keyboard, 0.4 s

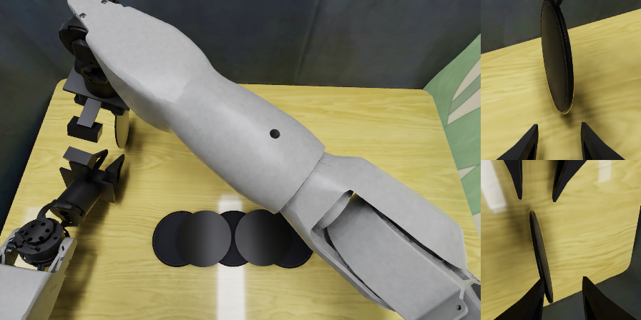R -271 419 295, -41 91 7, -90 -41 11, 33. L -291 511 229, 20 36 91, 94 19 -28, 37. Camera 547, 0 92 40, 100 0 0

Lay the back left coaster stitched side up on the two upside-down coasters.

R> x1 L> d5 r3 w28 x37
